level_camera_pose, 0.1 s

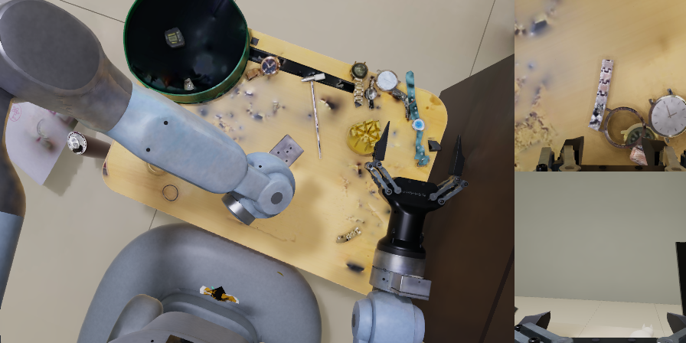R 251 706 96, 19 -3 98, 98 -1 -19, 103. L -10 1000 28, -7 100 5, 71 9 -70, 54. Camera 1056, 1 100 4, 100 -1 0
R563676274519497598598499481103 L498750257493600505571509430054

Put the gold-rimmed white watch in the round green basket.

L502750255493600506574510433055
